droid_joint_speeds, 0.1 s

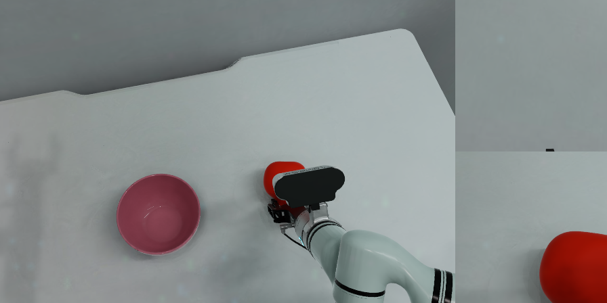R joints 16 110 -143 -89 -11 62 74, 353 -165 21, 57 -2 -82, -4 -100 0, 50. L joints -14 -119 78 31 11 62 -33, 508 302 259, 96 -15 22, -19 -97 17, 62. Camera 116 13 811, 42 -10 -90, -24 -97 0

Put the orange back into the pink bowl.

[0.00, -0.07, 0.02, -0.11, 0.08, 0.00, -0.01, 0.36, 0.00, 0.00, 0.00, 0.00, 0.00, 0.00, 0.00, 0.00]
